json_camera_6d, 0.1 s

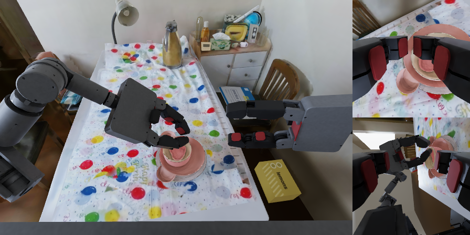R 175 27 529, -95 2 32, 24 73 64, 106. L 34 73 642, 73 41 55, -19 89 -40, 11. Base. Head 0 45. Camera 604, 0 -70 -71
{"right": {"position": [0.175, 0.027, 0.529], "rotation": [0.221, -0.687, 0.692, 0.239, 0.726, 0.645], "gripper": 0.106}, "left": {"position": [0.034, 0.073, 0.642], "rotation": [0.659, -0.186, -0.728, -0.194, 0.894, -0.404], "gripper": 0.011}, "base": [0.000, 0.000, 0.000], "head": [0.000, 0.786]}

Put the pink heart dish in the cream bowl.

{"right": {"position": [0.175, 0.028, 0.529], "rotation": [0.220, -0.687, 0.692, 0.238, 0.726, 0.645], "gripper": 0.106}, "left": {"position": [0.034, 0.065, 0.639], "rotation": [0.664, -0.183, -0.726, -0.197, 0.893, -0.405], "gripper": 0.009}, "base": [0.000, 0.000, 0.000], "head": [0.000, 0.784]}
